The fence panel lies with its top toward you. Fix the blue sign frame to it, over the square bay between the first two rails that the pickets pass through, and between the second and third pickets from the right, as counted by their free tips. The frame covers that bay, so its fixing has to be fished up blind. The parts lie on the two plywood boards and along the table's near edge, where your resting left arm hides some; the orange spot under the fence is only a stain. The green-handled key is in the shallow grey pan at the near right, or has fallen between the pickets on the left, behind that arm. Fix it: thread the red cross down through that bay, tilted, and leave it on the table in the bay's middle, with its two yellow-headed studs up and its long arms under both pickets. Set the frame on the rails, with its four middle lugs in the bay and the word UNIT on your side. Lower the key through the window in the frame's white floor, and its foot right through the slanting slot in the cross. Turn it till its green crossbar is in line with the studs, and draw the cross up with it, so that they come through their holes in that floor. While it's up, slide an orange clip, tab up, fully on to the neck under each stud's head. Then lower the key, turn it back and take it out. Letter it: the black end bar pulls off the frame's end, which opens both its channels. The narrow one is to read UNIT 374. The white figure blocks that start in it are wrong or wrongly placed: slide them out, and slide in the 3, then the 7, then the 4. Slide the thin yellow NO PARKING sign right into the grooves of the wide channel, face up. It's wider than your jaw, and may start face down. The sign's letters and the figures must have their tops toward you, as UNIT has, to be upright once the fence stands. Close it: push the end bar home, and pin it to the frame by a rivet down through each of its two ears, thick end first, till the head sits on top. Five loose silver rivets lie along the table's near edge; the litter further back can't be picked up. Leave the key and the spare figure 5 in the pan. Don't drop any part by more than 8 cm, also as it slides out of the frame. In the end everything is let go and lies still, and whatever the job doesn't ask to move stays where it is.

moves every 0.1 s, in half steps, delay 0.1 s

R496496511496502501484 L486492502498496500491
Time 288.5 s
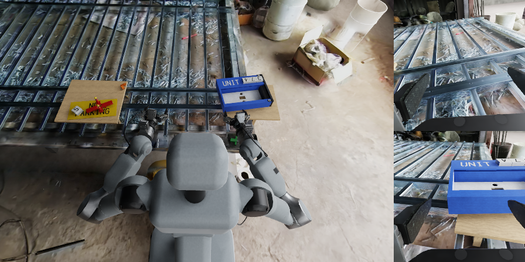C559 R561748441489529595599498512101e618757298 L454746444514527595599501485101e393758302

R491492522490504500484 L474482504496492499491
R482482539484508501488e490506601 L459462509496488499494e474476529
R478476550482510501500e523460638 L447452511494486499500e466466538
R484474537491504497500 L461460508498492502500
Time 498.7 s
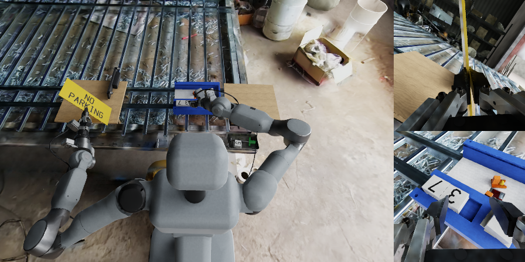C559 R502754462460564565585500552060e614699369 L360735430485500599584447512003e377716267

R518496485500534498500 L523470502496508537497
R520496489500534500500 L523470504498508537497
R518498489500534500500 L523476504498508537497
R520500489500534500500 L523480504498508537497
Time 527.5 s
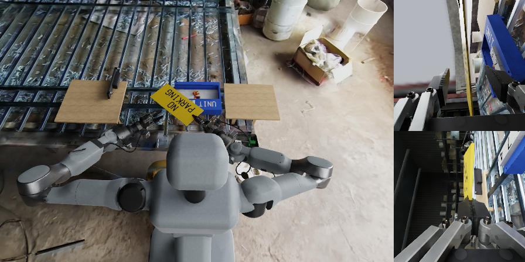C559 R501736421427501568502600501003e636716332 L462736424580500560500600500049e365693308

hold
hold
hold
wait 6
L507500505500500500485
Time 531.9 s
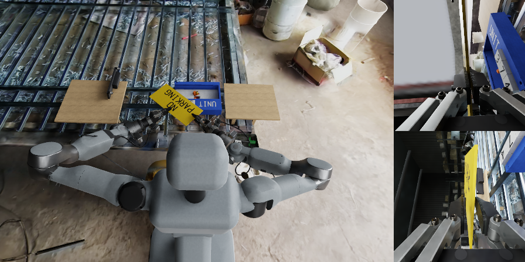C559 R501735421427500568500600500023e636718331 L474737433580499560501600500003e369684329

hold
hold
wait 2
R509500492
R518500485
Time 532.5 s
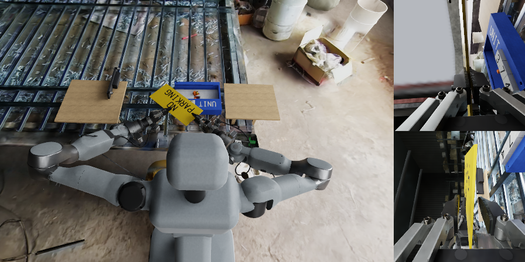C559 R502735421427500568500600501030e637718330 L474737433580499560501600500003e369684329

R528502471
R536502462
R537506466501496494500 L490504512500494500497
R534506474504494489500 L481510521500488500497
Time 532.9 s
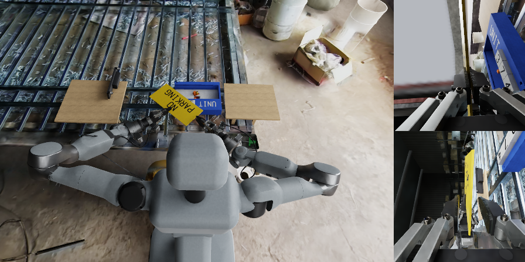C559 R508735415426500568501600501030e640713323 L474737433579499561501600500003e369684329

R522506500511492480505e509482470 L469522535500482500497
R508508521516490473505 L461530545498476500497
R506504525510496484500 L474522529498486500497
R504502524508496487505 L474522527500486500497
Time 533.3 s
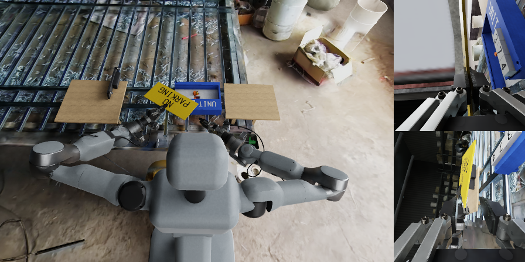C559 R512736416423506564515598509034e642709318 L467740441570499571501600500003e370685331

R498504523509490482500 L462526543500478500497
R499502531513490480500 L456534550498476500497
R502500522508496489500 L476522528498488500497
R499500520508496489500 L474522529498486502497
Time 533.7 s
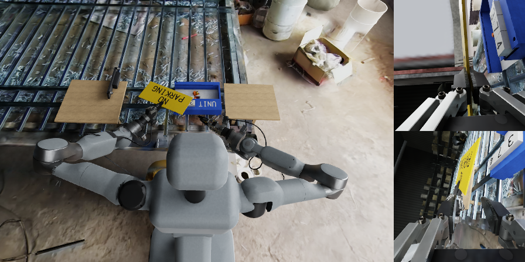C559 R511738419420511559525595516038e641709320 L460744449560499580502600500003e371686335

R498506523511490482500 L462526543500478502497
R499502531513490480500 L458532550500476500497
R502502534513490482506 L458534550498476500497
R499502531513488482506 L458534550498476502497
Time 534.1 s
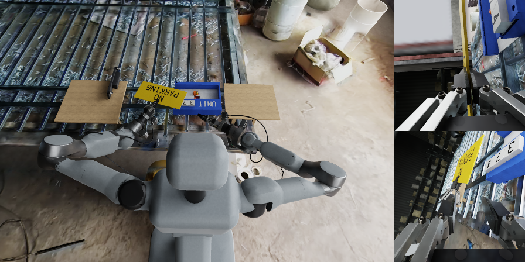C559 R510739423417518554536589527039e640709324 L451750459544499590502600500003e373688341

R501504532513490482500 L458530550500476502497
R499502533514490484500 L458532550500476500497
R499504533514488484500 L458532550498474500497
R501502532513488482500 L458532550498474502497
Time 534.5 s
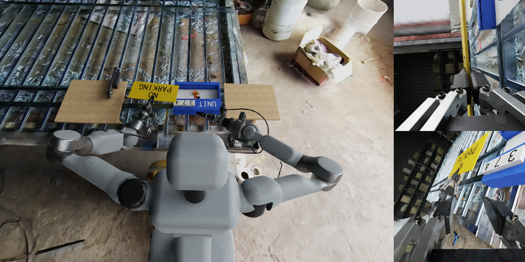C559 R510741428415524548545581539043e639710330 L441756469526500597502600500003e377692348

R500502538517484479505 L461532549500478502497
R499504543520482476505 L461538549500478500497
R502500534512490486500 L475528531500486500497e526510536
R501500530512488486500 L495526509e521504529
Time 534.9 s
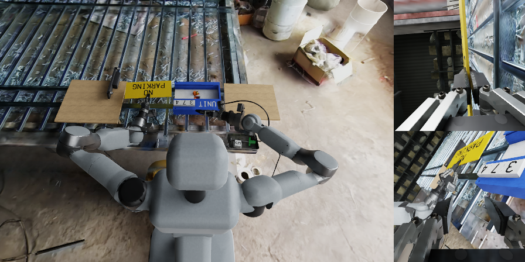C559 R509742434414531542550570551047e636710336 L434761477512500599502600500003e381695355

R498506535519480479500 L502534502
R500506547521480478505 L502542500
R500506549519480479505 L502544500
R500508547519478479506 L502526500
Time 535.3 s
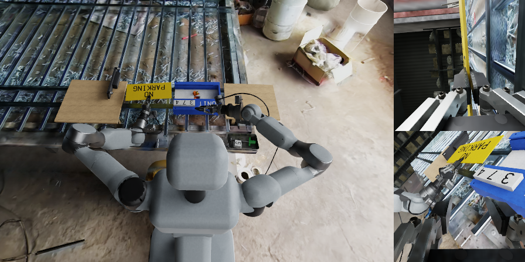C559 R508743440414538533550555567050e632710344 L434767478511500599502600500003e384697359

R500506547519476481500 L500510500e513492516
R502508546519476481500 Le513486516
R502508548519476481500e461460559
R502508546519476483505e459454557
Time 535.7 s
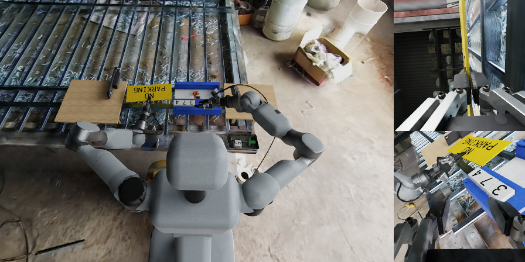C559 R507745448415548521540535584054e624706357 L434769478511500599502600500003e387697362

R504508548519476483505
R504508546517478483506
R501506544518478485500 Le510490511
R501506542516476487505 Le510490513
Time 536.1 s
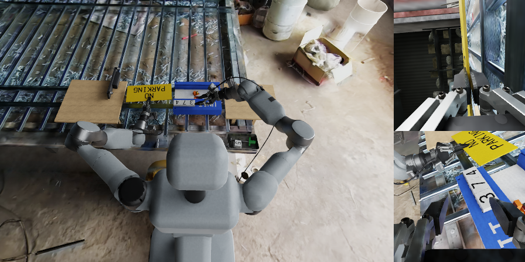C559 R507747454417555513528521594060e616700367 L434769478511500599502600500003e387697362

R501506542516478487500
R503502532509490492500
R504502526507490495500
R502506522509484494500
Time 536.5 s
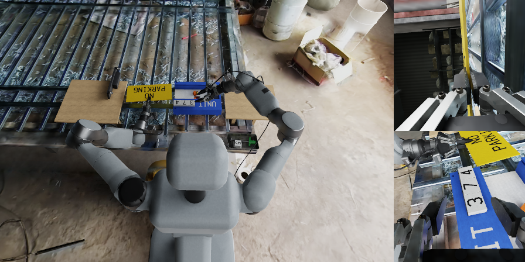C559 R507748460420559506516511598064e607697374 L434769478511500599501600500003e388696363

R498504525509486494500
R503502518505494495500
R503502516505494495506 Le508492509
R498502514507490495506 Le510492511
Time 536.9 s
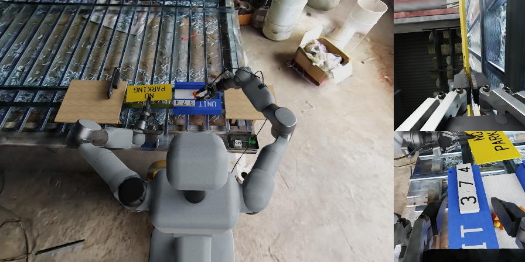C559 R507749463422562502507505600065e600696379 L434769478511500599502600500003e388696363

R497502519507490495505
R501502520507490495500
R503502516506494497500
R502500510
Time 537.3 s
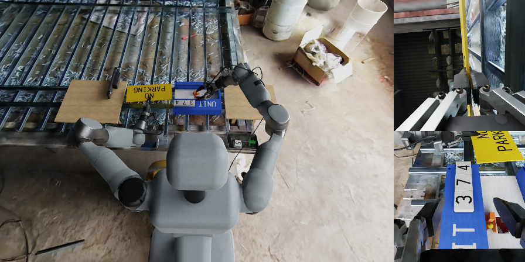C559 R506749466423564499499500600070e594695382 L434769478511500599501600500003e389695365

R503500506e494490503
hold
hold
hold
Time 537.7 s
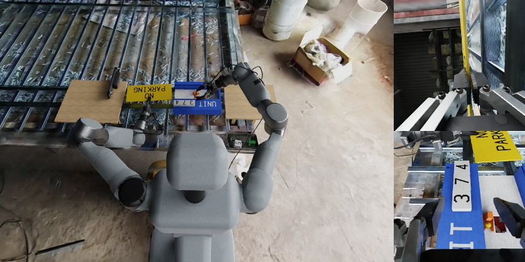C559 R507750466424565499499500600070e593694382 L434769478511500599501600500003e389694365

R496498503
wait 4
L504500501
L508500501
L510500500
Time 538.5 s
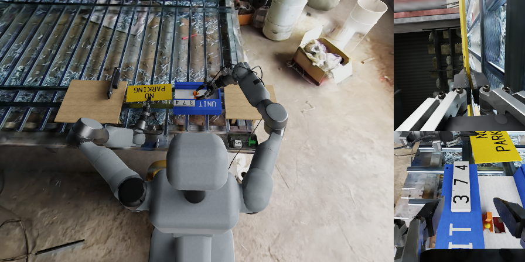C559 R507750466424565499499500600070e592693383 L435769478511500599501600500003e389695365

L510500500
L512502500
L514502500
L514502498
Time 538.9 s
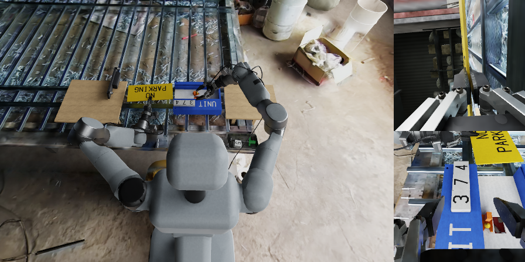C559 R507749466424565499499500600070e592693383 L436769479511500599501600500003e390695366

L514502498
L512502496e508492509
L507502493e507490507
L505502491
